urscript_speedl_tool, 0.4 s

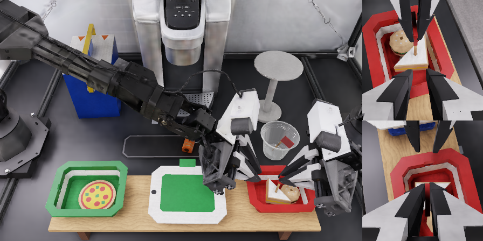R 190 488 302, -69 71 14, 19 -2 98, 4. L 130 491 315, 76 62 -22, -27 -1 -96, 14. Camera 668, -1 74 68, 100 1 0

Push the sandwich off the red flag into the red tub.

speedl(in_tool([0.008, 0.000, -0.005, 0.00, 0.00, 0.00]), a=5) # right
rq_move(255) # right
speedl(in_tool([-0.006, -0.010, 0.089, 0.03, 0.00, 0.01]), a=5) # left
rq_move(198) # left
